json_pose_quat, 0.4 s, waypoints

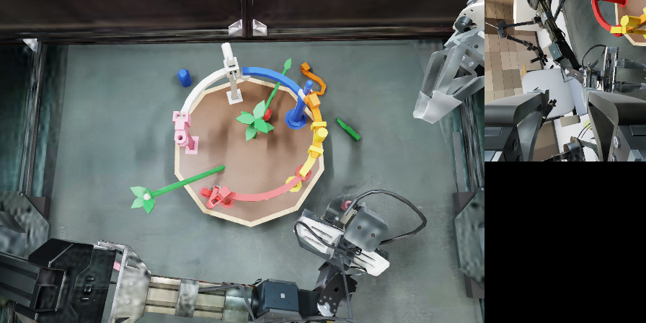R 146 -198 320, -68 59 -43, 38 -21 -90, 34. L 71 -182 50, 74 -43 -51, 50 87 -1, 30. Camera 2 5 718, 22 1 -98, -1 -100 -1
{"right": {"position": [0.146, -0.198, 0.320], "rotation": [0.496, -0.753, -0.383, 0.200], "gripper": 0.034}, "left": {"position": [0.071, -0.182, 0.050], "rotation": [0.476, 0.222, 0.841, -0.129], "gripper": 0.030}}

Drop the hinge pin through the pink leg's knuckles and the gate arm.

{"right": {"position": [0.146, -0.198, 0.319], "rotation": [0.496, -0.753, -0.381, 0.203], "gripper": 0.035}, "left": {"position": [0.070, -0.183, 0.048], "rotation": [0.476, 0.220, 0.842, -0.127], "gripper": 0.000}}
